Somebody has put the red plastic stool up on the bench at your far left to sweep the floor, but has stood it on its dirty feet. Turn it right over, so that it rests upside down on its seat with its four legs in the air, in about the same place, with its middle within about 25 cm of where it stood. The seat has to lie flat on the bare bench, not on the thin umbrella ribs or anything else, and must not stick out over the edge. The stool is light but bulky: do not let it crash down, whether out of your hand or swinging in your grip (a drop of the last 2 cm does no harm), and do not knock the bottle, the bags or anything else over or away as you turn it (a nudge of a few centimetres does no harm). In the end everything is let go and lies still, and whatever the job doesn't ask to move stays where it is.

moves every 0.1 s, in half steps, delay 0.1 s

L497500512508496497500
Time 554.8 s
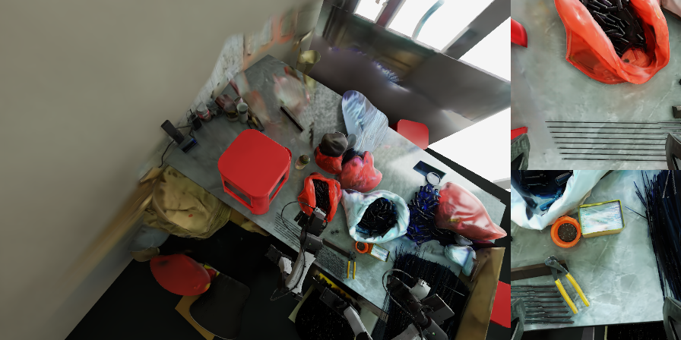C573 R679755184526589538580502440098 L577754260529587540582500442098

L491500524514492495500
L482502540524486492500
L476494552533482488500
L476488562544480485500
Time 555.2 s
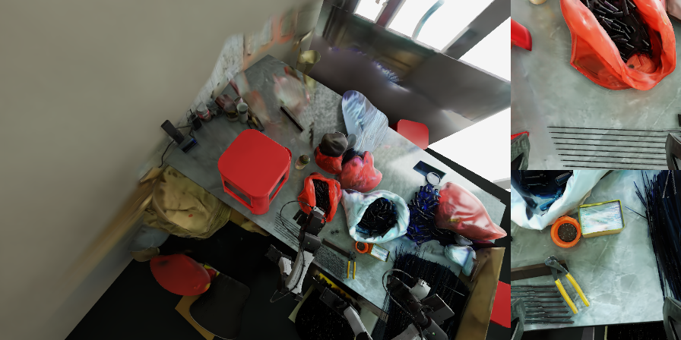C573 R679755184526589538580502440098 L575757264529584547584501446098

L476482572550478483500
L476478579553476484500
L474474583554474483500
L474470586556474481500
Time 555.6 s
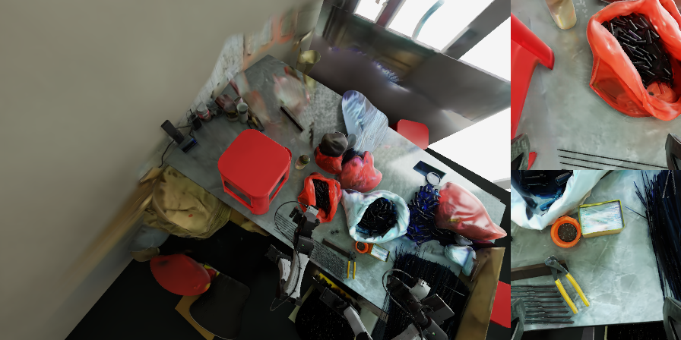C573 R679755184526589538580502440098 L572759273528571565589505456098

L473468585557474480500
L473462582560474481500
L474458579562474479500
L472452577562474479500
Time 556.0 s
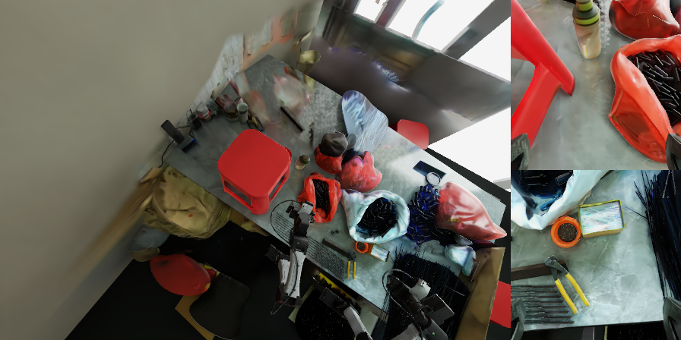C573 R679755184526589538580502440098 L568762283524554581594507468098

L470448577562472479500
L470444574565472480500
L469444572565472480500
L468450571562472479500
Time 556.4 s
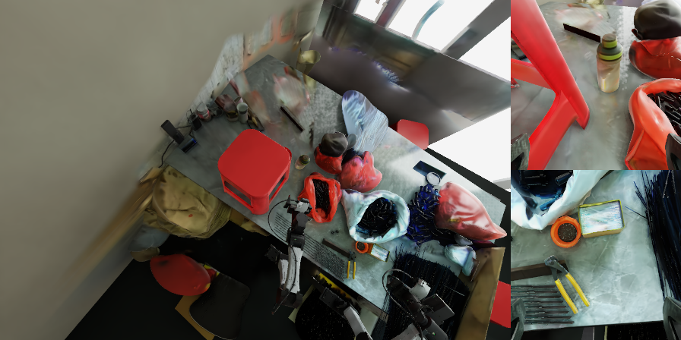C573 R680755184526589538580502440098 L565761293517531593598506480098

L465452568562472479500
L466448562562470479500
L465444558563470478500
L466442552565470480500
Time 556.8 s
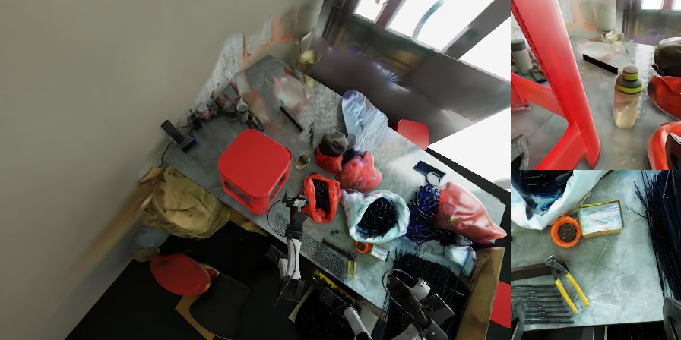C573 R680755184526589538580502440098 L561762304506510599600502493098

L469442542562474479500
L475444526551480482500
L477444517548482485500
L481448511544484485500
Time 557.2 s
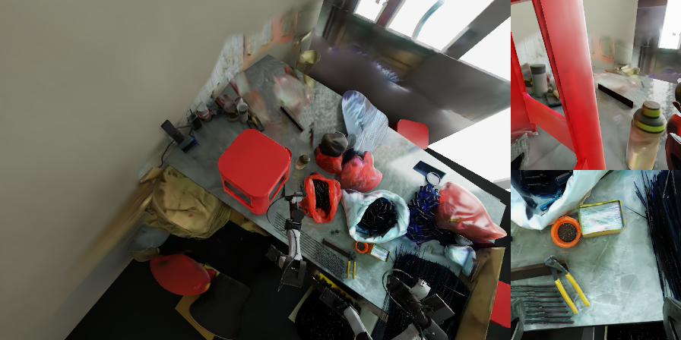C573 R680755184526589538580502440098 L558759312496488599600496504098

L482462513538484487500
L486470508527488490500
L490466507527490490500
L490462507527490490500
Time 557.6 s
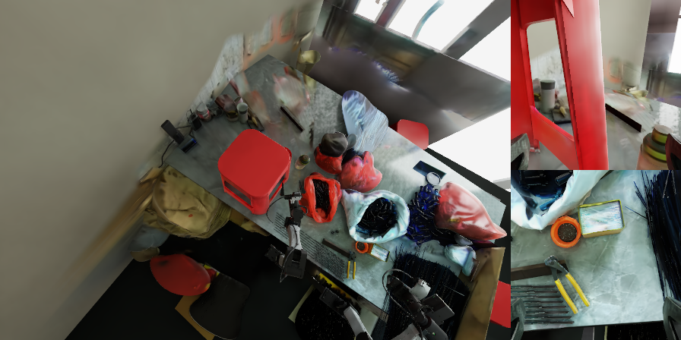C573 R680755184526589538580502440098 L556759314489477597599492510098

L493468510526492491500
L494472512521492492500
L494470509521492492500
L496470505518494494500
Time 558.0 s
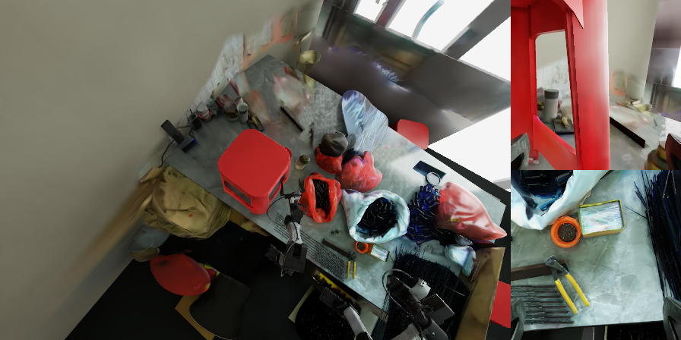C573 R680755184526589538580502440098 L555757316484470594598488513098

L500476503514496495500
L500480500509498498500
L501484502506500498500
L502488503
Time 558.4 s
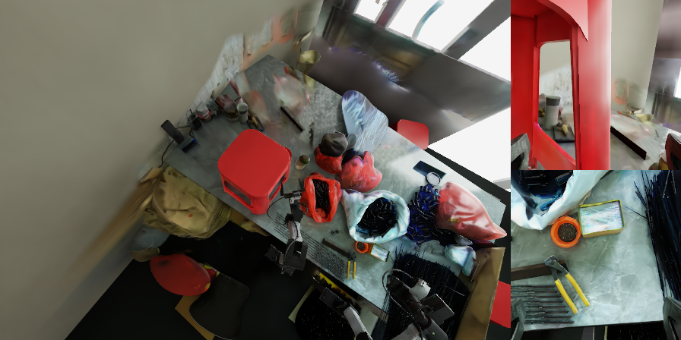C573 R680755184526589538580502440098 L555756316483467593598486513098

L501488504
L501490504
L501496502
hold
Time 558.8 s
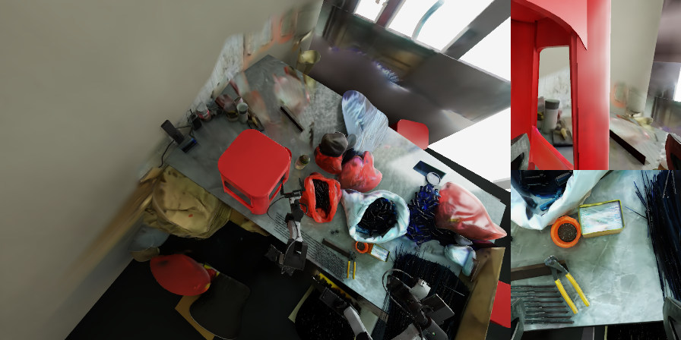C573 R680755184526589538580502440098 L555754316483465592598485513098

L501504502
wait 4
L496498528
L490496557
L485496581
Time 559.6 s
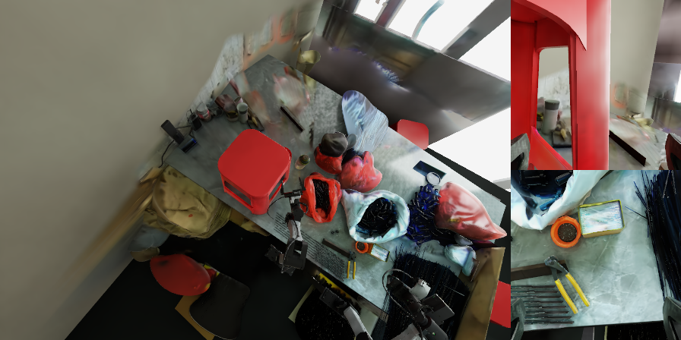C573 R680755184526589538580502440098 L555753319482464591598484513098

L482502590
L485508568494502502500
L491510561494502502500
L493510555494504502500
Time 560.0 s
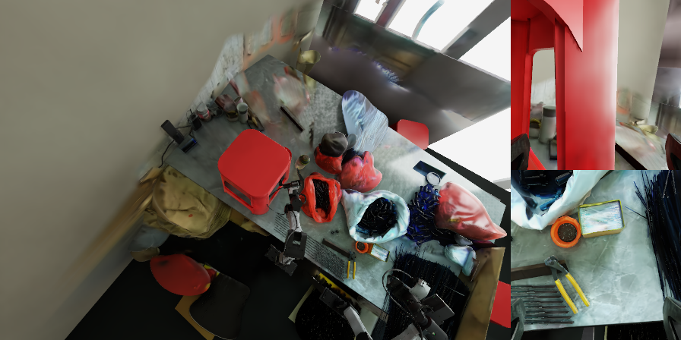C573 R680755184526589538580502440098 L552752331480463591598484515098

L492508550494504502500
L492512540494504502500
L495512526494504502495
L499512518494504502495
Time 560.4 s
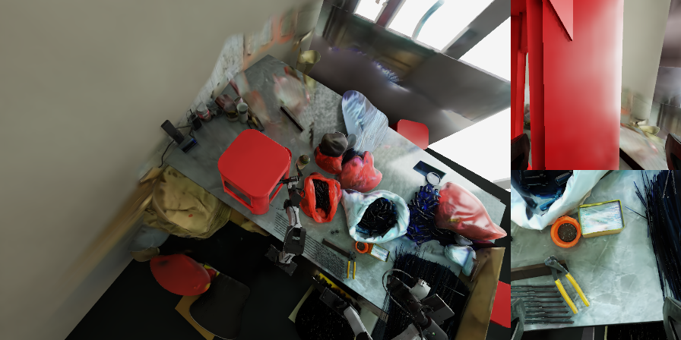C573 R680755184526589538580502440098 L551751337480463591598484515097

L498512514494504502490
L495510511494504502492
L495510511496504501489
L495510511496502501492
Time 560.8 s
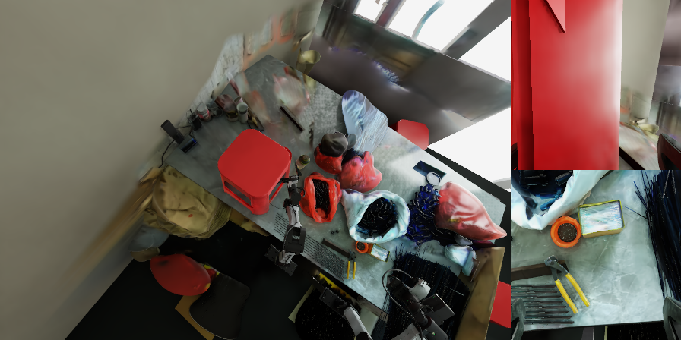C573 R680755184526589538580502440098 L551752338481464591598484515084

L498508511496502501489
L498508511497502502492
L497508510497502502460
L496510508496502501460
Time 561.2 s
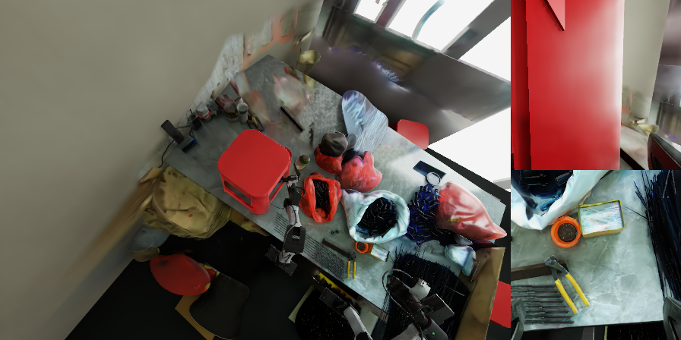C573 R680755184526589538580502440098 L551752339480464591598484515056

L498508507496504501460
L502508506497504502460
L504508505497504502460
L504506505497504502460
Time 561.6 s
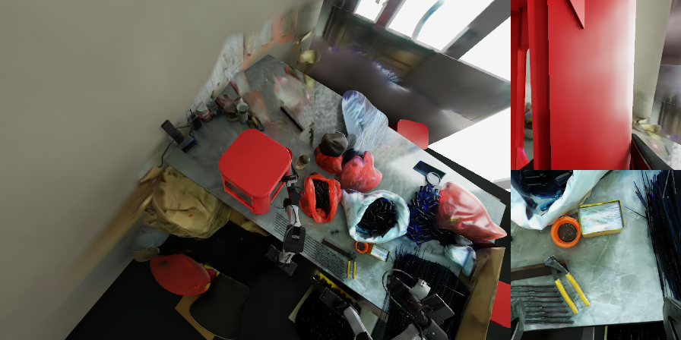C573 R680755184526589538580502440098 L551752339480464591598484515045

L506484501502504506490
L509460498507506510490
L511428495509506513490
L513398488513504515490
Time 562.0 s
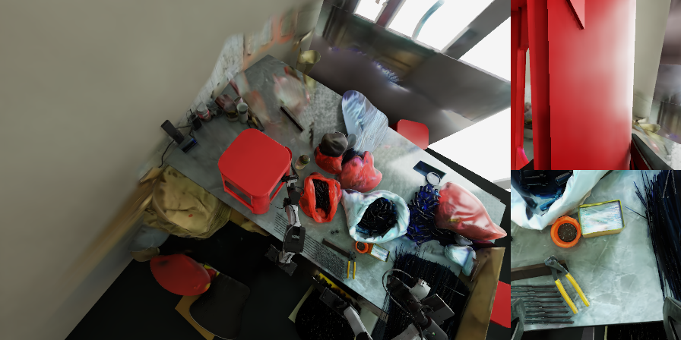C573 R680755184526589538580502440098 L550752340481465592598485514045

L513368483515504514490
L512338476518502514490
L510342470519502513490
L509350461525500514490
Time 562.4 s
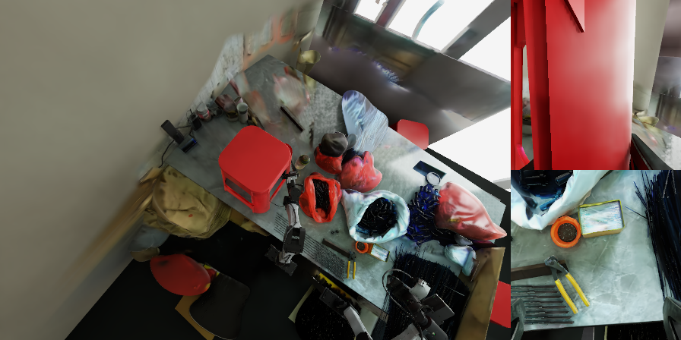C573 R680755184526589538580502440098 L551749344482471594598485514045

L509360454529500516490
L507364452533498515490
L506364454533498515490
L506364454533498515490
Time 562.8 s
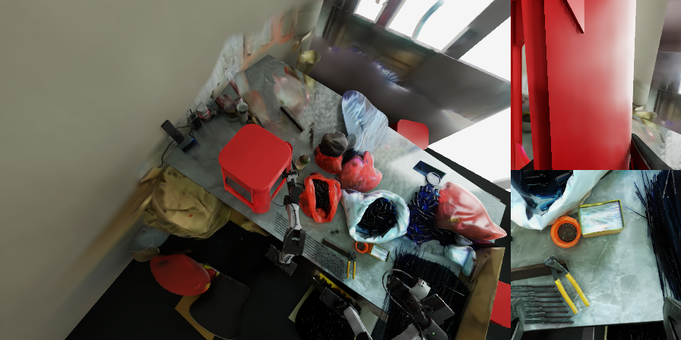C573 R680755184526589538580502440098 L551749344483473595598485513045

L501338457530498510490
L501342457530496510490
L499352458533496511490
L496342461530494510490
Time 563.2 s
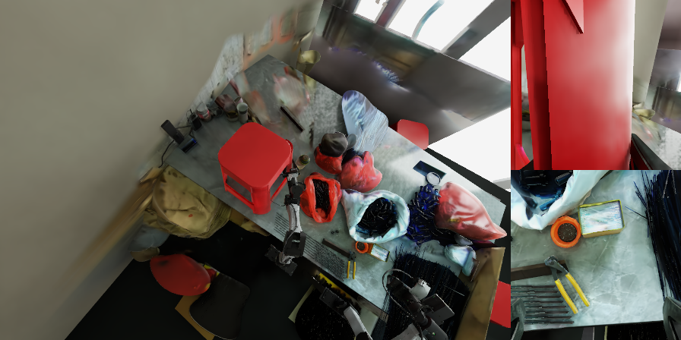C573 R680755184526589538580502440098 L552743343484475595598484513045

L493360463529494509490
L494370465527494510490
L494380458531494512490
L494384458534494512490
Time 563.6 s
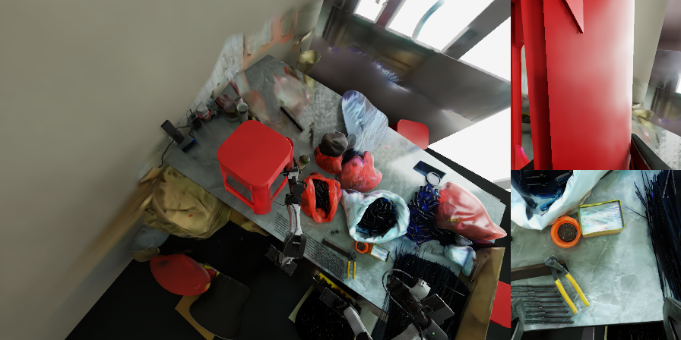C573 R680755184526589538580502440098 L552741344484478596598484513045

L495382459534494512490
L495380456537494513490
L496382458537494513490
L494394462534494512490
